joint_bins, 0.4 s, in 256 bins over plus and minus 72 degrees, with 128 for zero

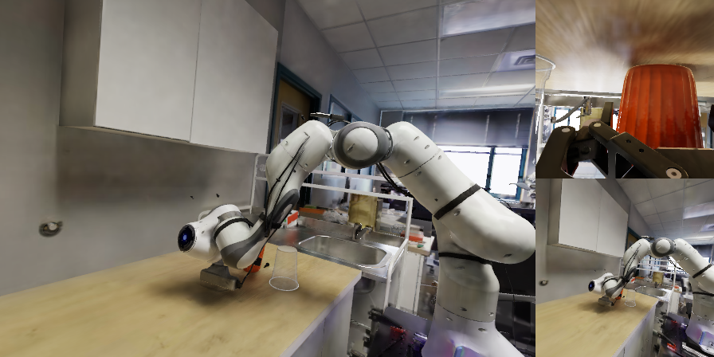R joints 23 46 -2 -94 -59 98 139, 623 4 43, 5 -91 -42, 100 7 -2, 88. Camera 85 759 389, 54 -84 -5, -83 -55 9

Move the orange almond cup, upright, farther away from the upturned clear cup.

127 127 127 127 127 129 128 255
